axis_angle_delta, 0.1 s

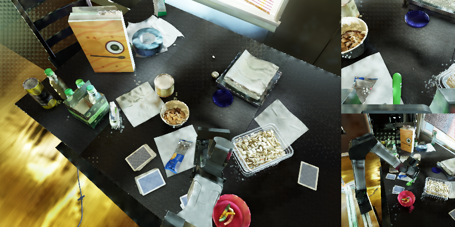R 425 -29 55, 72 15 -67, 20 -98 0, 39. Camera 148 1 805, 46 17 -87, 31 -95 -1

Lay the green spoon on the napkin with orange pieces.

position: 0.5 0.1 0.3; rotation: -0.16 -0.92 -0.36 0.6; gripper: 4.0
